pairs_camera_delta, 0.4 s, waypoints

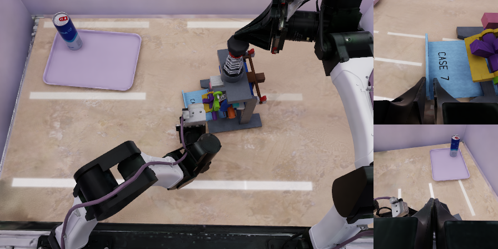R 114 -193 673, -97 -14 18, 20 -91 36, 0. L 5 -24 958, -14 -82 55, 99 -14 4, 8. Camera 907, -2 -37 -93

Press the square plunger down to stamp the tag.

R: position x=+0 y=+0 z=+0 rotation rx=+0.0 ry=-0.1 rz=-0.1 | L: position x=+14 y=-3 z=-2 rotation rx=+2.2 ry=+0.8 rz=+0.4 grip=-1
